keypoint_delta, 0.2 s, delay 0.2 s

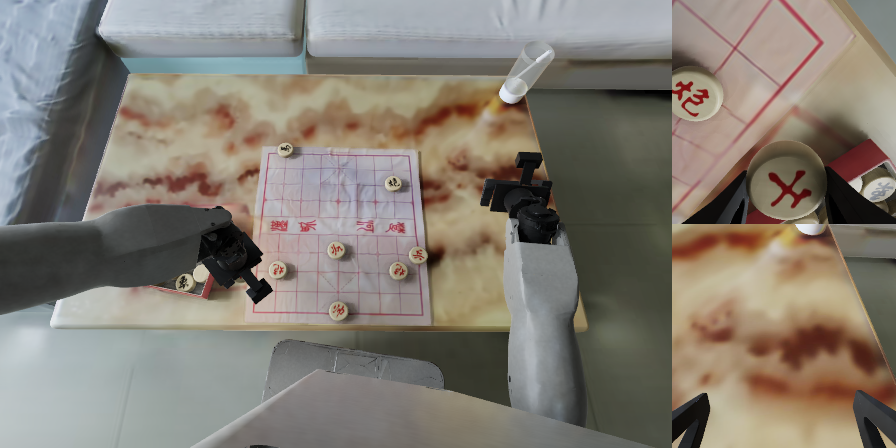R 417 699 388, 21 59 78, 98 -15 -15, 89. L -212 731 180, -8 99 -7, -74 -11 -67, 45. Base. Head 8 68. Camera 822, 0 93 38, 100 0 0

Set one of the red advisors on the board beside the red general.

R500500500 L533500482524505499509499501
